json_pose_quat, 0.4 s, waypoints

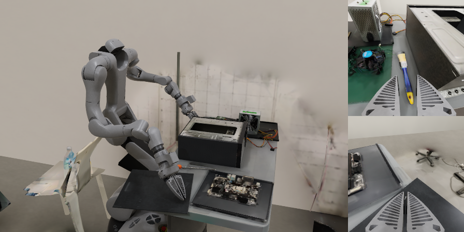R 574 -439 31, 62 -37 -70, -51 -86 0, 5. L 429 382 74, 69 -14 -71, -13 -99 6, 47. Camera 955 -1606 884, -32 88 -34, 94 34 0
{"right": {"position": [0.574, -0.439, 0.031], "rotation": [0.105, 0.888, -0.245, 0.375], "gripper": 0.005}, "left": {"position": [0.429, 0.382, 0.074], "rotation": [0.056, 0.923, -0.050, 0.379], "gripper": 0.047}}

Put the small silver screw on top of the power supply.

{"right": {"position": [0.538, -0.386, 0.034], "rotation": [0.076, 0.903, -0.180, 0.382], "gripper": 0.001}, "left": {"rotation": [0.056, 0.923, -0.050, 0.378], "gripper": 0.048}}
